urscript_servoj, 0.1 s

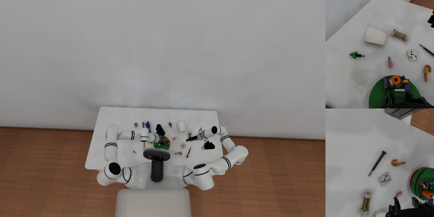R joints 29 63 -127 -80 106 60 178, 328 -248 152, 10 44 -89, -26 88 40, 33. L joints -68 -94 157 89 -55 -44 -32, 333 -35 119, 23 -39 -89, -87 -50 -1, 32. Camera -149 -22 1473, 50 0 -86, 1 -100 1
servoj([0.5018, 1.0910, -2.2173, -1.3961, 1.8558, 1.0389, 3.1055]) # right
rq_move(119) # right
servoj([-1.1952, -1.6325, 2.7451, 1.5537, -0.9534, -0.7644, -0.5663]) # left
rq_move(124) # left

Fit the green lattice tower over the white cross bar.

rq_move(116) # right
servoj([-1.1926, -1.6353, 2.7435, 1.5560, -0.9535, -0.7637, -0.5664]) # left
rq_move(171) # left
